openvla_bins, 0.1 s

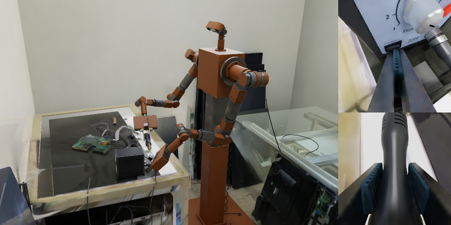R -148 178 2085, 13 93 -34, -98 8 -17, 29. L -116 315 1693, -67 65 34, 14 -34 93, 0. Camera 896, 0 -94 -34

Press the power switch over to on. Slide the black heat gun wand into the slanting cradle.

128 129 128 128 128 128 0 128 128 128 128 128 128 0
